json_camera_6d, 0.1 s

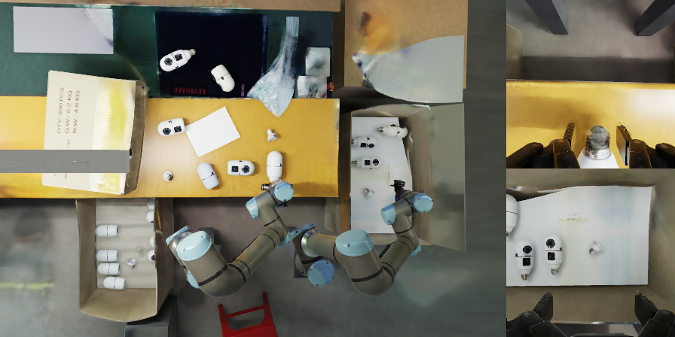R 648 125 2126, -9 -4 100, -1 100 4, 87. L 97 78 2079, -8 -4 100, -100 0 -8, 47. Camera 2660, 8 4 -100
{"right": {"position": [0.648, 0.125, 2.126], "rotation": [0.996, 0.004, 0.087, -0.008, 0.999, 0.040], "gripper": 0.087}, "left": {"position": [0.097, 0.078, 2.079], "rotation": [-0.002, 0.999, 0.039, -0.997, 0.001, -0.082], "gripper": 0.047}}

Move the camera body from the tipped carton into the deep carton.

{"right": {"position": [0.648, 0.125, 2.126], "rotation": [0.996, 0.004, 0.086, -0.007, 0.999, 0.040], "gripper": 0.088}, "left": {"position": [0.098, 0.078, 2.076], "rotation": [-0.005, 0.999, 0.039, -0.997, -0.002, -0.081], "gripper": 0.046}}
